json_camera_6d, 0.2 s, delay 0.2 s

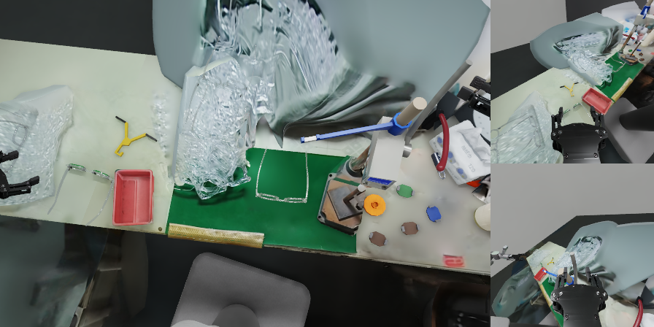R 385 -123 609, -68 -57 46, 72 -43 54, 47. L -470 11 768, 58 -37 73, 70 69 -20, 70. Camera 1003, 0 -29 -96
{"right": {"position": [0.385, -0.123, 0.609], "rotation": [0.103, -0.700, -0.707, 0.724, -0.435, 0.536], "gripper": 0.047}, "left": {"position": [-0.470, 0.011, 0.768], "rotation": [0.424, -0.627, -0.654, 0.699, 0.685, -0.204], "gripper": 0.070}}

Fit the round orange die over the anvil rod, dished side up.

{"right": {"position": [0.391, -0.078, 0.672], "rotation": [-0.009, -0.698, -0.716, 0.710, -0.509, 0.487], "gripper": 0.070}, "left": {"position": [-0.470, 0.011, 0.768], "rotation": [0.424, -0.627, -0.654, 0.699, 0.685, -0.204], "gripper": 0.070}}
